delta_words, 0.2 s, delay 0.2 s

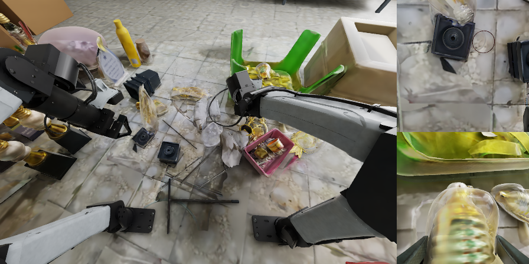R 218 422 363, 48 66 58, 88 -33 -35, 52. L -276 343 217, 8 97 23, 95 -1 -31, 97. Camera 541, -2 87 50, 100 2 0

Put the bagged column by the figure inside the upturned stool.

R right 49 up 48 away 40 tipaway 1 ccw 19 tipleft 11 close 5 L right 0 open 1
